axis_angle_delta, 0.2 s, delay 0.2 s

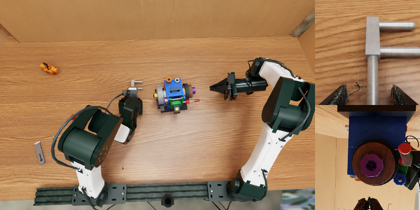R 396 -207 112, 8 94 -32, -100 7 -5, 0. L 407 147 14, 86 4 -51, 0 -100 -7, 33. Camera 62 39 785, 37 -2 -93, -3 -100 1

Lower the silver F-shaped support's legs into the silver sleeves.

right position: 0.0 0.0 0.0
left position: 2.1 -0.2 0.2; rotation: -0.76 -0.59 -0.26 1.9; gripper: 3.4
